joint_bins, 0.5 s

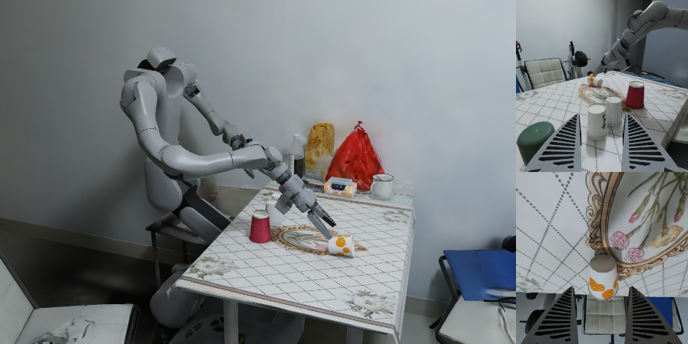R joints -45 -31 -46 -89 -101 43 48, 713 -119 93, 70 6 -71, -9 100 0, 91. L joints 157 57 -20 -121 -38 -21 -19, 335 197 147, 71 -63 -31, -67 -74 0, 74. Camera 1008 -1664 878, -33 88 -34, 94 35 0

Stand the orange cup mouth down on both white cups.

132 135 120 149 116 119 112 193 127 127 128 128 128 129 127 160
